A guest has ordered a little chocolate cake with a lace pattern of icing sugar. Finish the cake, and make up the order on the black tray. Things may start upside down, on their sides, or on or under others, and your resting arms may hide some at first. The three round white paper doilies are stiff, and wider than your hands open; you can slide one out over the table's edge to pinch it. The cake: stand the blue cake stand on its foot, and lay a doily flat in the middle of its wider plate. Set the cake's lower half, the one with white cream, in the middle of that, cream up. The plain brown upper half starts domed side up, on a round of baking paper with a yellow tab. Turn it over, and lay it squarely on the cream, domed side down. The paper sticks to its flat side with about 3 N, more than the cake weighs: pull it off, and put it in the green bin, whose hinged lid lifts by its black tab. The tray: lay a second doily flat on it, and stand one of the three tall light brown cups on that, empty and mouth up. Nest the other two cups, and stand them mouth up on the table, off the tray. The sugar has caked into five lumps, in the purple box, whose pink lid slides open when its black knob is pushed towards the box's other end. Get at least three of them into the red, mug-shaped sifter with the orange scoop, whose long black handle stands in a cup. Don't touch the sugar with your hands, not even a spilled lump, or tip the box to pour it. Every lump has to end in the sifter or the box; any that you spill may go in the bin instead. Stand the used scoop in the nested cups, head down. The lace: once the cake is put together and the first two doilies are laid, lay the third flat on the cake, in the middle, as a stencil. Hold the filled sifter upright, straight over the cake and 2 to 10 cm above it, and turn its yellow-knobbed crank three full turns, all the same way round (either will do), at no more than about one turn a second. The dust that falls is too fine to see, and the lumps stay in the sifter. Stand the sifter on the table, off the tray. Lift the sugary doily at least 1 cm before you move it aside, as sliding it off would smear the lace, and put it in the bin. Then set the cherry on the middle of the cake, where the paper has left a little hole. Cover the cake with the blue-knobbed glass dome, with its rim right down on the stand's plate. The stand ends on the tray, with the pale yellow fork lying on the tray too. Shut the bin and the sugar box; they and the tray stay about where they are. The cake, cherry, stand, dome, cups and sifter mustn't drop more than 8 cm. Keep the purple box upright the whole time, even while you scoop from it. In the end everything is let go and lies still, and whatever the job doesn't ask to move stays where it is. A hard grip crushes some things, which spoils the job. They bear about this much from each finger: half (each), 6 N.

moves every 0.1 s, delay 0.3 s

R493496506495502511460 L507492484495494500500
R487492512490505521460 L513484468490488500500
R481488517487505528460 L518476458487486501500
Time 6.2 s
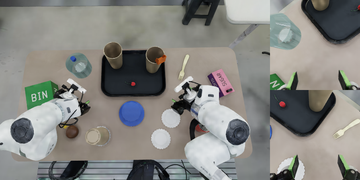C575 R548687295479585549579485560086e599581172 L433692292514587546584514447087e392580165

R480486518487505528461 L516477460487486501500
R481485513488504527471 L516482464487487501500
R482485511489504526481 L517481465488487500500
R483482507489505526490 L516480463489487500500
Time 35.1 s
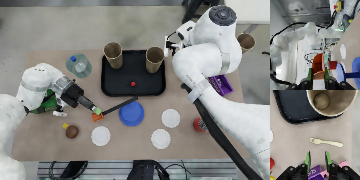C575 R545674328499600506498494600036e576592209 L461676270581499442500600500026e405599223

R459484502501477500500
R462487502501479500500
R480493502500488500500
R494497501
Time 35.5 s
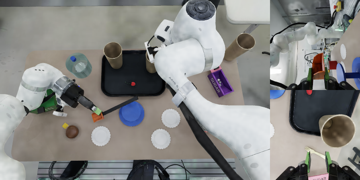C575 R530668328497600507467492594036e573594210 L461676270581499442500600500026e405599223

R503500501
hold
R498500499
hold
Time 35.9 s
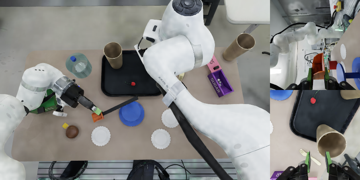C575 R525667329497600507458492590036e571596212 L461676270581499442500600500026e405599223

hold
hold
hold
hold
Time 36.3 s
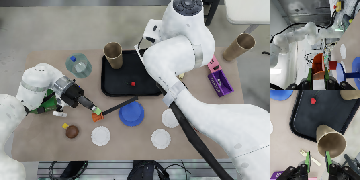C575 R525667329497600507458492590036e571596212 L461676270581499442500600500026e405599223

R499516501
R499533501
R500538502
R500530502
R500510500
R500502500
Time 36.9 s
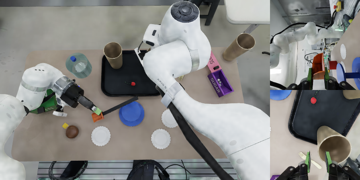C575 R524678329497600507458492590036e571596213 L461676270581499442500600500026e405599223

hold
hold
hold
hold
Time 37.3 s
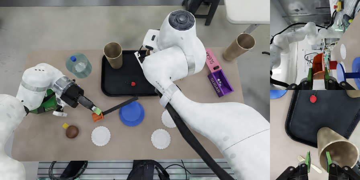C575 R524680329496600507458492590036e570597213 L461676270581499442500600500026e405599223

R500500500501500500464
R500500500501500500464
R500500500500500500466
R500500499500500500476
R500500500500500500485
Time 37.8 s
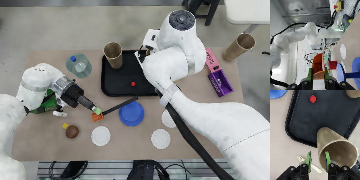C575 R524680329496600508458492590020e570597213 L461676270581499442500600500026e405599223

R500500501500501500495
R502482501
R503464501
R523453502500503500500
